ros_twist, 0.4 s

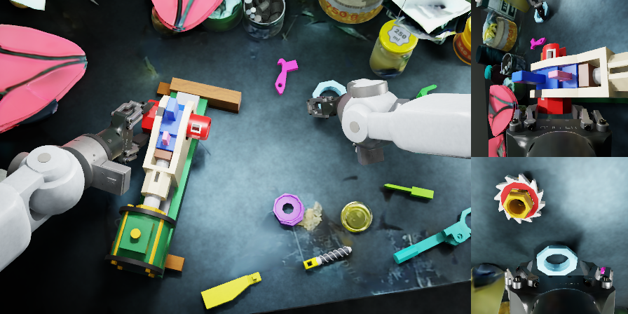R 562 -280 20, 50 -1 -87, 2 100 0, 82. L 561 81 126, 50 -53 -69, -64 32 -70, 56. Camera 91 33 1278, 30 -7 -95, -23 -97 0

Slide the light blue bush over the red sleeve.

right_twist: {linear: {x: 0.001, y: 0.002, z: 0.000}, angular: {x: 0.00, y: 0.00, z: -0.01}}
right_gripper: {position: 0.026}
left_twist: {linear: {x: 0.000, y: 0.000, z: 0.000}, angular: {x: 0.00, y: 0.00, z: 0.00}}
left_gripper: {position: 0.015}
